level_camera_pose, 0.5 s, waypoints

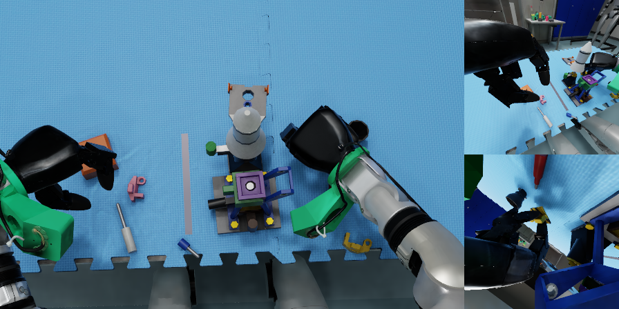R 128 987 319, 9 92 39, -87 -11 47, 11, tips -2 73 132, -1 91 129, -43 38 56. L -185 853 205, 34 93 -16, -73 15 -66, 25, tips 10 -70 132, 9 -99 133, -37 -38 67. Camera 1040, 0 96 29, 100 0 0
R532747330509592539413489547011t500500500i500500500m500500500 L454713301534593484427515434025t500500500i500500500m500500500

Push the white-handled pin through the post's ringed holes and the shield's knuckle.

R536742326484596523422473557000 L456724297507600499419506441022t500499500i500501500
